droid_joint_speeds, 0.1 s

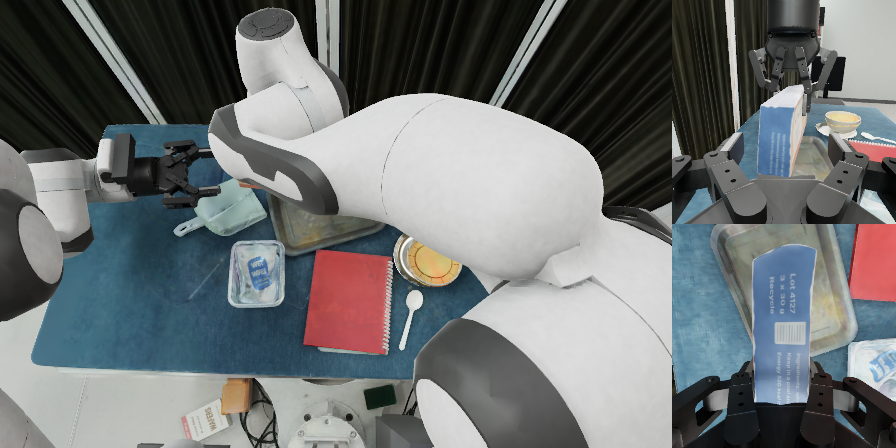R joints 12 26 19 -101 -9 126 81, 572 70 178, -1 2 -100, -100 3 1, 38. L joints 9 35 16 -115 -82 79 105, 556 213 179, 16 -98 -7, -99 -16 2, 76. Camera 178 -24 843, 38 -1 -93, 2 -100 1

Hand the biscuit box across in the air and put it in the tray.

[-0.18, -0.16, 0.01, -0.51, -0.08, 0.45, -0.69, 0.99, -0.51, -0.46, 0.20, -0.35, 0.65, 0.87, -0.39, 0.48]
